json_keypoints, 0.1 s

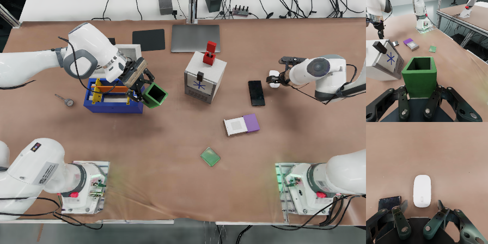R 504 -470 34, 35 -6 -93, -13 -99 1, 85. L 344 187 215, -30 -56 -78, -88 48 -1, 65. Camera -16 32 933, 31 2 -95, 0 -100 -2
{"right": {"points": [461.6, -462.9, 146.0, 510.6, -418.0, 33.2, 496.7, -521.7, 34.4]}, "left": {"points": [380.5, 254.1, 307.9, 307.2, 207.9, 214.6, 381.8, 166.9, 215.1]}}

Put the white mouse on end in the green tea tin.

{"right": {"points": [469.1, -461.3, 127.4, 516.7, -415.6, 14.4, 502.8, -519.2, 15.0]}, "left": {"points": [380.6, 254.2, 307.9, 324.5, 198.6, 214.6, 364.8, 176.5, 214.9]}}
